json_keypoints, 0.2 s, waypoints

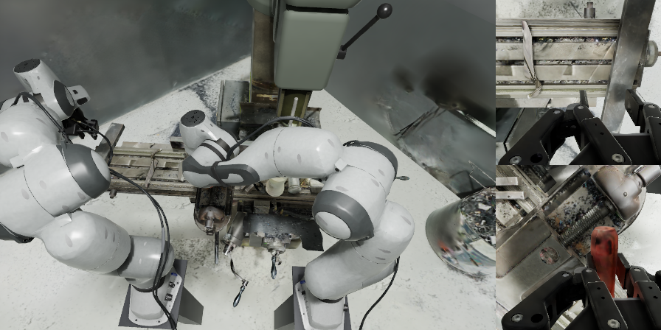R 328 147 215, 2 1 -100, -76 65 -1, 26. L 445 599 285, 8 0 -100, 1 100 0, 44. Camera -187 -17 1118, 54 1 -84, 5 -100 2
{"right": {"points": [326.0, 146.1, 334.8, 345.7, 132.3, 215.0, 310.6, 162.3, 214.7]}, "left": {"points": [435.0, 598.9, 404.7, 445.1, 631.3, 285.2, 444.7, 567.4, 285.0]}}

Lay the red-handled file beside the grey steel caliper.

{"right": {"points": [339.2, 208.8, 313.3, 348.0, 201.7, 193.4, 335.1, 217.5, 193.3]}, "left": {"points": [434.9, 598.8, 404.9, 445.0, 630.8, 285.4, 444.6, 567.5, 285.2]}}
